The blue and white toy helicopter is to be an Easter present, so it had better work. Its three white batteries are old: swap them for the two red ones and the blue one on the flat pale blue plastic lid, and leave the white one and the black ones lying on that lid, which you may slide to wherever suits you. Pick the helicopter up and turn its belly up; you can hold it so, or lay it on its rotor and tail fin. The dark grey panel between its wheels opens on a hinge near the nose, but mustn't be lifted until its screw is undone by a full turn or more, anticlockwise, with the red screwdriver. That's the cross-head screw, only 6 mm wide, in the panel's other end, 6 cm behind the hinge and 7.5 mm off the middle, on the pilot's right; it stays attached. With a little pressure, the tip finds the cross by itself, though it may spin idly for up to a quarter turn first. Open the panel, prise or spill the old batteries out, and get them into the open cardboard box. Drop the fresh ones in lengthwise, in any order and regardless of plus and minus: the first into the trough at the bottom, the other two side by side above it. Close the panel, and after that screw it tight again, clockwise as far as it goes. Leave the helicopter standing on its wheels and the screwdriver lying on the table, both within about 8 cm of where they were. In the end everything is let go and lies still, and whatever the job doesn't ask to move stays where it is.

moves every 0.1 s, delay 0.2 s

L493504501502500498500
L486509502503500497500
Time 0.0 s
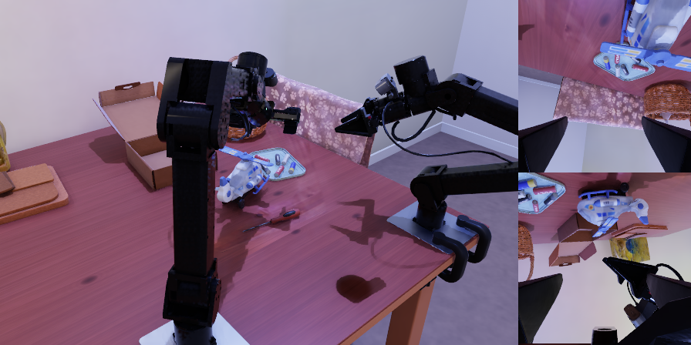C530 R545607487412543521469483406088 L509614499533567567408506539088

L472516500508500494474
L462520498512500491474
L452522486517501491486
L449522476522501491500
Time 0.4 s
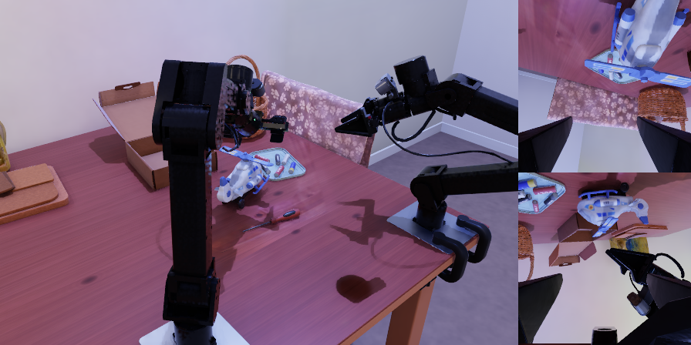C530 R545607487412543521469483406088 L499621497535560571408511537064

L455517461524502494500
L461512451525503496500
L476510452523504499500
L486513457520504502500
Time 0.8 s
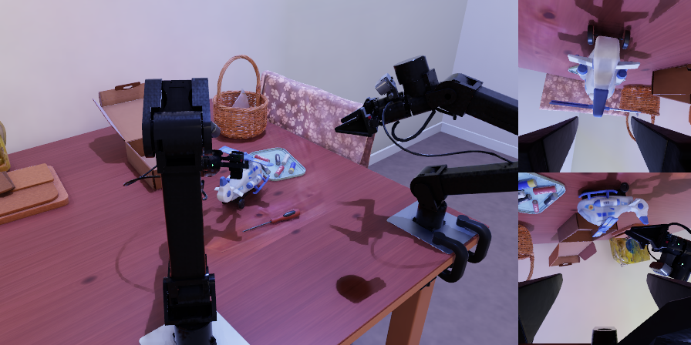C530 R545607487412543521469483406088 L479632482539538584408511537063

L497513471515504503500
L500514481511502503500
L503511493507502502500
L503509499505501501500
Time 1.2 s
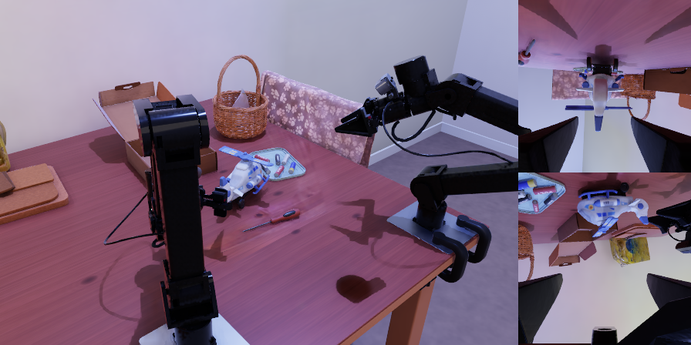C530 R545607487412543521469483406088 L476640469540524588409504541063

L502504501503501501500
hold
hold
hold
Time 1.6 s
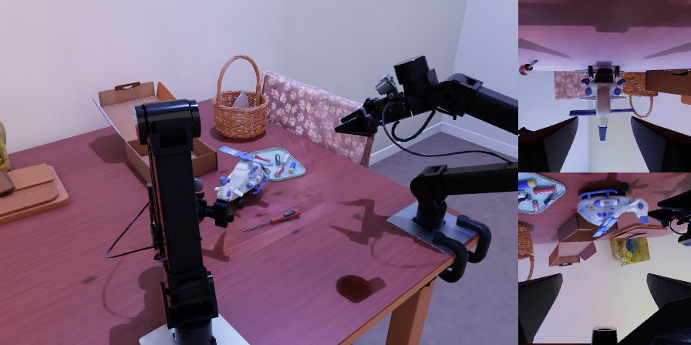C530 R545607487412543521469483406088 L476642469541521589409501542063

hold
L502501502
L504501506
L506501515
L508502521
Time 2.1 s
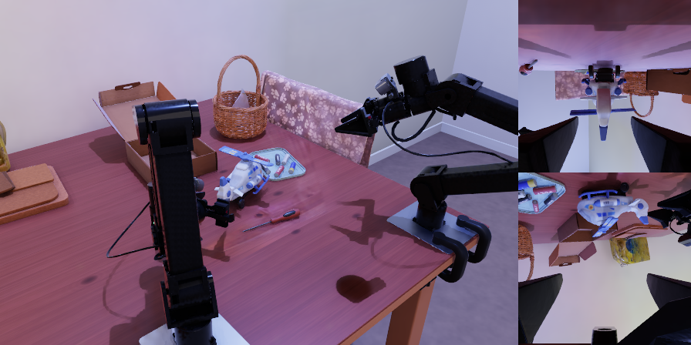C530 R545607487412543521469483406088 L477642470541521589409500542063

L511503526
L513504529
L512504529
L511505526
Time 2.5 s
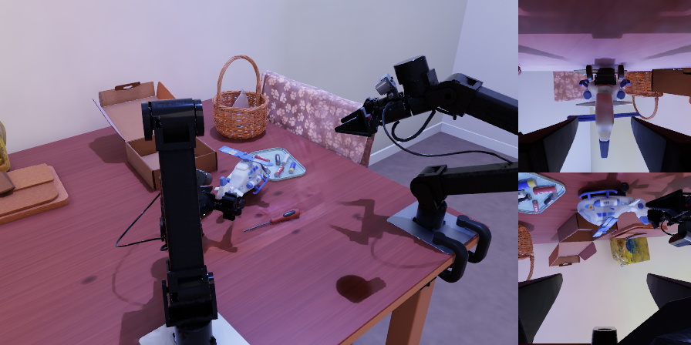C530 R545607487412543521469483406088 L481643478542520589410499543063

L508504519
L506503514
L503502509499499499460
L502502506499500499460
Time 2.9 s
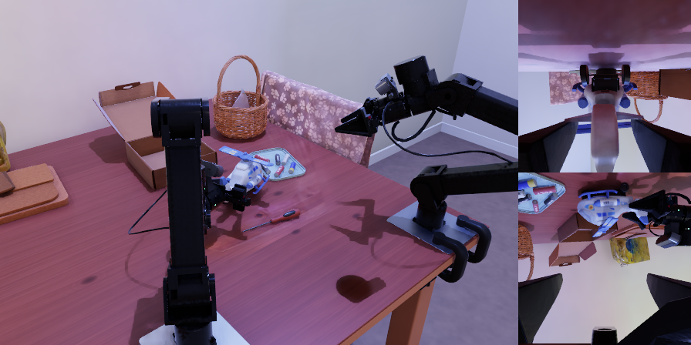C530 R545607487412543521469483406088 L485644487541520589409499542063

L501502503499500499460
L501502502499500499471
L500502501499500500477
L500502501499500500477
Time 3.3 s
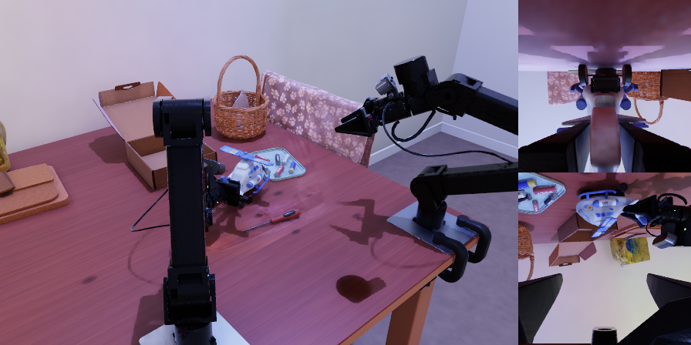C530 R545607487412543521469483406088 L486644489541520589409500542024

L500499501499500500477
L500496501
L500486501
L500476502
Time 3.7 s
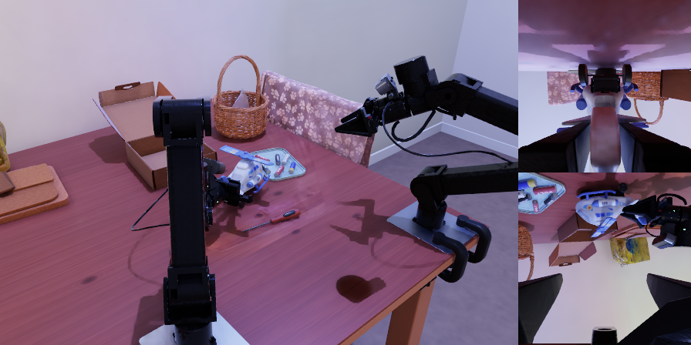C530 R545607487412543521469483406088 L486643489541521589409500542024

L500467502
L500463502503500500490
L500470502503500500490
L500477502
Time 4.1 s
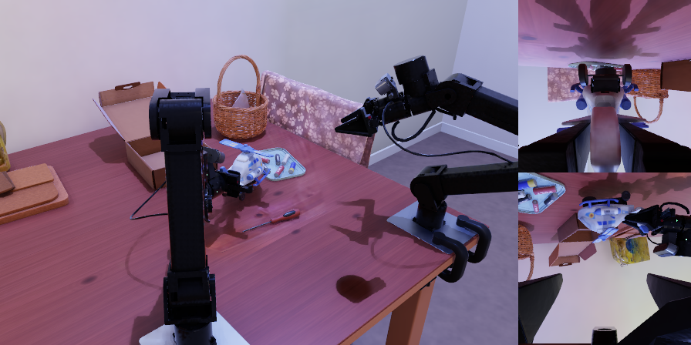C530 R545607487412543521469483406088 L486637489541523588409502542024

L500486502
L500489503503500500490
L500490503504500500490
L500489503504500500490
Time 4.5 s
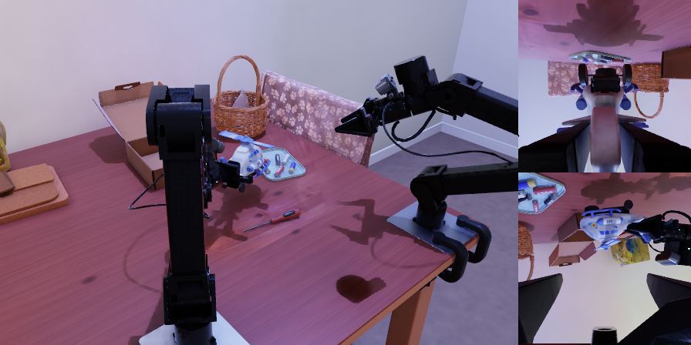C530 R545607487412543521469483406088 L486632488541524588409502542024

L500489503504500500490
L500489503504501500490
L500491503504501500490
L500493502503501500490
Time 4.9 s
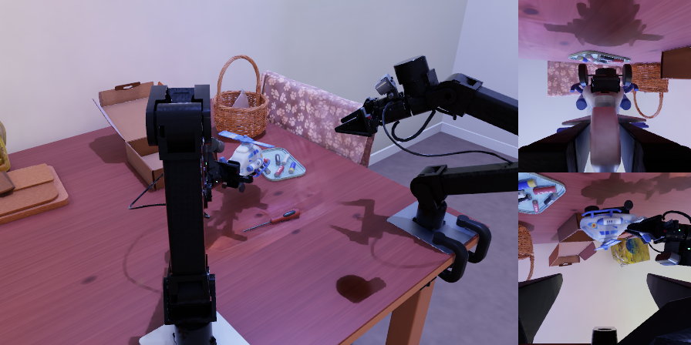C530 R545607487412543521469483406088 L486631488541524588409502541024

L500496501
hold
hold
hold
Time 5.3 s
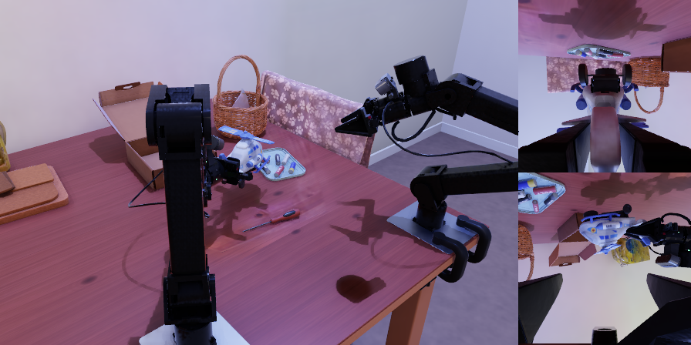C530 R545607487412543521469483406088 L486629489541521589409501542024

hold
R495502501500498500500 L501499502497500495490
R489503501501496500500 L502498503495500489490
R477507501502490501460 L504497506489501477490
R468510501504486502460 L505497509483503467490
